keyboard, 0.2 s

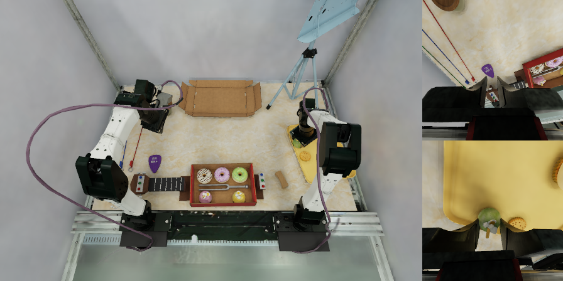R 375 941 520, 31 94 17, 49 -1 -87, 45. L -250 772 494, 16 93 33, 91 0 -43, 24. Camera 960, -4 87 50, 100 4 0

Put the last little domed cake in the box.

R> r38 s3 x4 L> x1
